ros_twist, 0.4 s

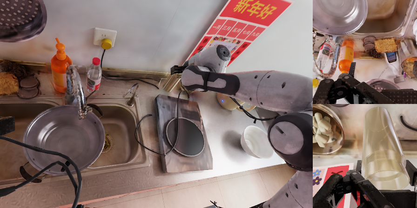R 727 -311 148, 42 0 -91, -1 100 0, 64. L 352 373 401, 50 1 -86, -3 100 0, 88. Camera 158 195 828, 45 -40 -80, -20 -92 35

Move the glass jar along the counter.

right_twist: {linear: {x: 0.001, y: 0.010, z: 0.035}, angular: {x: 0.00, y: 0.00, z: 0.00}}
right_gripper: {position: 0.025}
left_twist: {linear: {x: 0.000, y: 0.000, z: 0.000}, angular: {x: 0.00, y: 0.00, z: 0.00}}
left_gripper: {position: 0.088}
